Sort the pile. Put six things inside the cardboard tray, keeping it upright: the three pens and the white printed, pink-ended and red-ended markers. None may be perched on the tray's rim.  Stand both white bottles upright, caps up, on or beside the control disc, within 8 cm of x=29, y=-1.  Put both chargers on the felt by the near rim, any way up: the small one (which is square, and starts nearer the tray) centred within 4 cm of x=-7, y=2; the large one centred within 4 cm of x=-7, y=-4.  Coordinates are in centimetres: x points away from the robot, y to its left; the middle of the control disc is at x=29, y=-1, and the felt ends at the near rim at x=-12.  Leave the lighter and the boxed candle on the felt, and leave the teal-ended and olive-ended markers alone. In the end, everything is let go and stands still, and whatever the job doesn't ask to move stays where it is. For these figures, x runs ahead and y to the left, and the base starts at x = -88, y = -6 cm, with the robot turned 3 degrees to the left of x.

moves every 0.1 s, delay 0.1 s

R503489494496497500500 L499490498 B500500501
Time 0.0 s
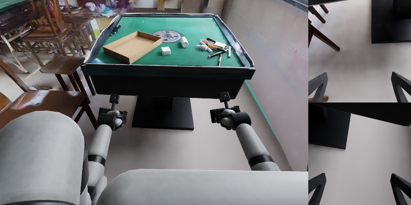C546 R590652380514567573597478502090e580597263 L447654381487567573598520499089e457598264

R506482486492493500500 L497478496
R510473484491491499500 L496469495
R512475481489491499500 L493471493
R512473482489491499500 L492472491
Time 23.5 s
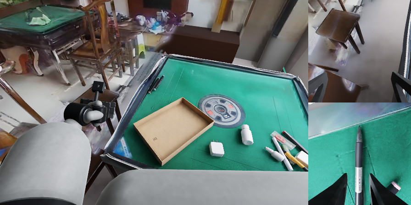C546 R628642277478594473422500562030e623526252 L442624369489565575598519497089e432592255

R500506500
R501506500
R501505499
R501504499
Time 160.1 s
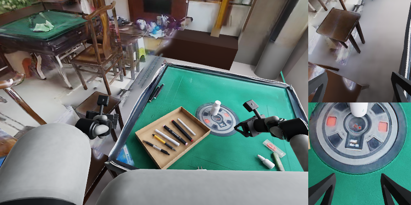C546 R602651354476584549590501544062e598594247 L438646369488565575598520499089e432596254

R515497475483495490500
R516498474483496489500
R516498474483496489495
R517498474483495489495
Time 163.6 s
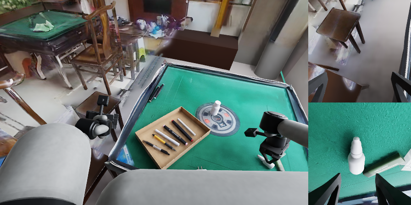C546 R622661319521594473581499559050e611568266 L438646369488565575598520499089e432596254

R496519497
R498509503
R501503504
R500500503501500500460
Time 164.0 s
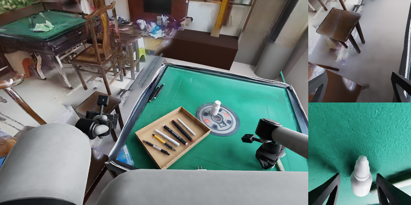C546 R621668317519594472581501559050e609572266 L438646369488565575598520499089e432596254

R500498503501500500460
R500498503501500500464
R499498503501500500476
R499498502501500500477
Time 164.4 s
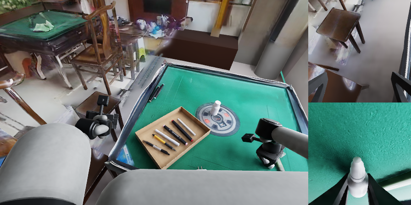C546 R621667317520594473581500559024e609572266 L438646369488565575598520499089e432596254

R499498501500500500477
R499493500
R499486501
R499477500
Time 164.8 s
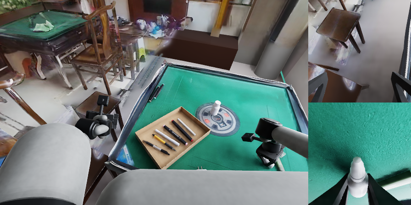C546 R621666318520594473580499559024e609572266 L438646369488565575598520499089e432596254

R501470499
R501465499
R501462499
R501476499
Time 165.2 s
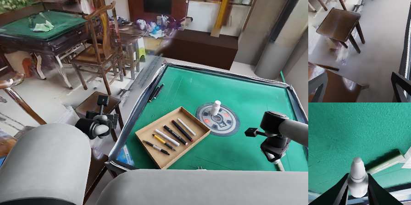C546 R621654318520594474580499560024e613564265 L438646369488565575598520499089e432596254

R501490499
R499499497
R498501495
R498501495
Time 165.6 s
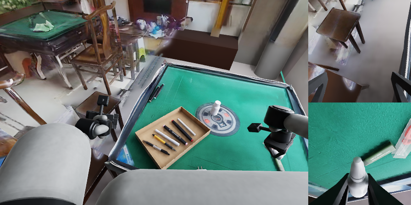C546 R622650320521594475580498560024e614561265 L438646369488565575598520499089e432596254

R498501495
R498500496
R499500498
hold
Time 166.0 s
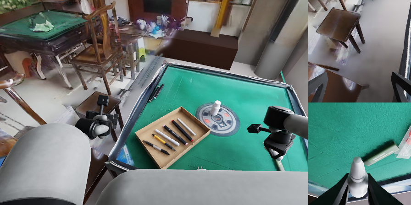C546 R621651319520594474580499559024e614561264 L438646369488565575598520499089e432596254

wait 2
R495500509506501505490
R489500518511502509490
R489501524515501509490
R487503522515501510490
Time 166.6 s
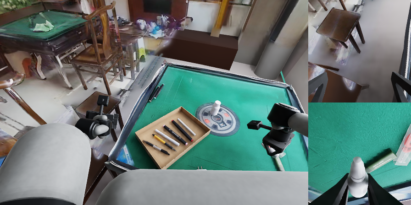C546 R618650325510599486583500556024e615565260 L438646369488565575598520499089e432596254

R485505520515501511490
R485506520515502511490
R483505522516502511490
R483504523516502511490
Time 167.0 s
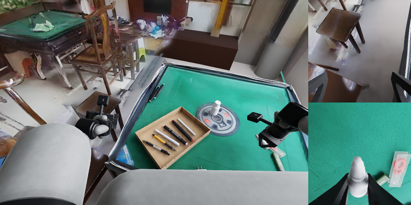C546 R613651334495600508584500554024e613574253 L438646369488565575598520499089e432596254

R483503524516502511490
R484502525516502510490
R485502525517503510490
R486502525517504510490
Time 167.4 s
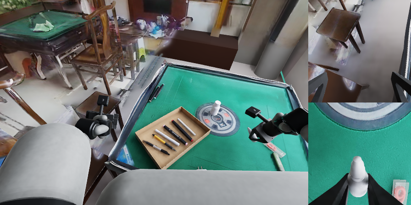C546 R606652344481593531585500552024e607584248 L438646369488565575598520499089e432596254

R488503524517504510490
R487502525517503510490
R489500525517504510490
R489499526517504510490
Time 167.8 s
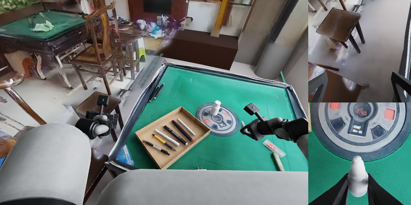C546 R601653354470580552587500549024e599593246 L438646369488565575598520499089e432596254

R489499526518504509490
R489500526518504509490
R489499526517505509490
R490499526517505509490
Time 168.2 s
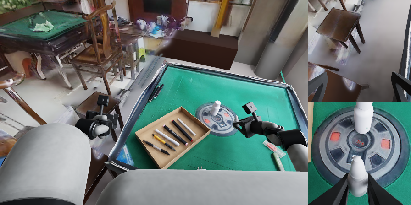C546 R596654363464562570589501545024e591599247 L438646369488565575598520499089e432596254

R489496527518504508490
R489497525516503507490
R492499519511503506490
R496502514508502504490
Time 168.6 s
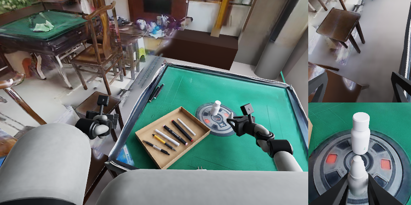C546 R592655371462543582591501542024e584603251 L438646369488565575598520499089e432596254

R498502511506502502490
R499504509505501501490
R498503507504501501490
R499503507503501500490
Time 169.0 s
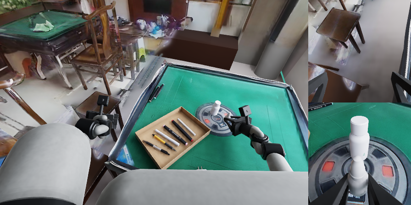C546 R591657374462536585592501540024e581603256 L438646369488565575598520499089e432596254

R498502507503500500490
R499503505
R500504503
R500501502
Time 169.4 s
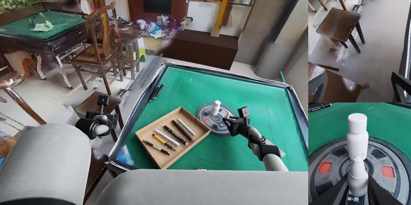C546 R591660375462534586592501540024e580603259 L438646369488565575598520499089e432596254

R499499502
R499497502
R499497502
R499497502
R499498502
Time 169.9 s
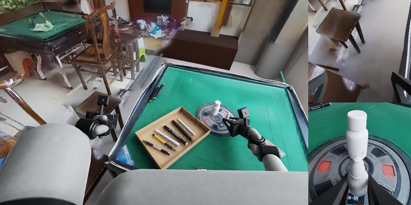C546 R591660375462534586592501540024e580603259 L438646369488565575598520499089e432596254

R500498502
R500497502
hold
hold
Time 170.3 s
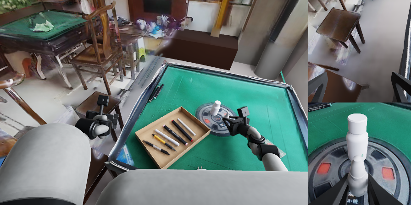C546 R591659376462533586592500540024e580603260 L438646369488565575598520499089e432596254

hold
R500502499
R500504499500501500490
R500505499
R500504501
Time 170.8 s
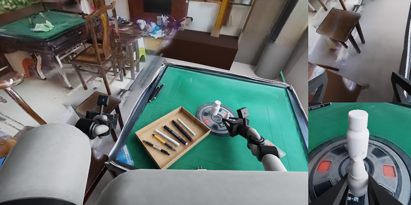C546 R591661375462534586592500540024e579603260 L438646369488565575598520499089e432596254

R501503502
R500502502
R500502502
R500503501
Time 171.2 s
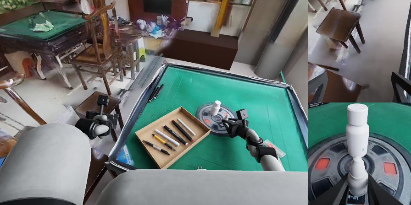C546 R591663375463533587592500540024e579603262 L438646369488565575598520499089e432596254

R500503501
R500503501
R500504501
R500505500
